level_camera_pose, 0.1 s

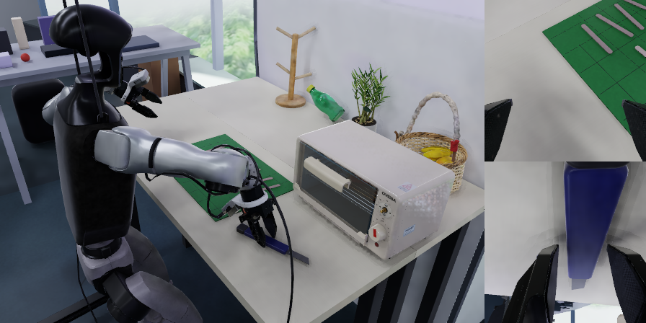R 59 619 696, 32 91 -26, 60 2 80, 35. L -264 512 1171, 83 56 5, -1 11 -99, 82. Camera 634, 0 52 86, 100 0 0
R515655424532591474560502580035 L434628543583556505499511401082

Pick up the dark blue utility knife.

R515656424533591474559501580028
